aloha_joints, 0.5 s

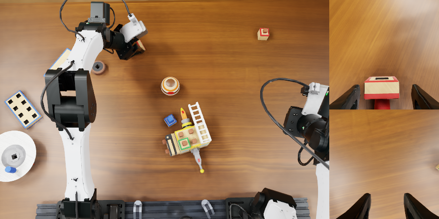R joints -19 57 54 -57 -1 -5, 236 -319 195, 49 -12 -86, -24 -97 0, 35. L joints -2 145 117 -39 36 55, 555 117 33, 28 -61 -74, -91 -42 0, 52. Camera 33 30 903, 31 0 -95, -2 -100 0
[-0.039, 2.532, 2.048, -0.688, 0.625, 0.952, 0.54, -0.326, 0.988, 0.948, -0.990, -0.026, -0.079, 0.37]

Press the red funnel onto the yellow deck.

[-0.051, 2.554, 2.046, -0.650, 0.593, 0.915, 0.55, -0.326, 0.988, 0.948, -0.990, -0.026, -0.079, 0.37]
